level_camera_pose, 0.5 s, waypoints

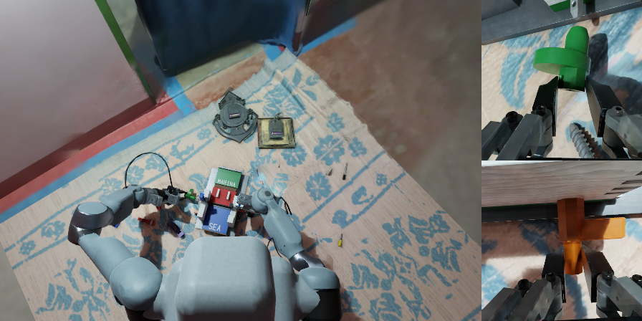R 26 1513 298, -20 98 6, 24 -1 97, 16. L -279 1509 375, 62 76 21, -21 42 -88, 24. Camera 1555, 0 94 35, 100 0 0
R506878324480598506524499597016 L430877344562576521479542412024

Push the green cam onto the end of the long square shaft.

R506878324479598506524499597011 L432878343562575521480542411000
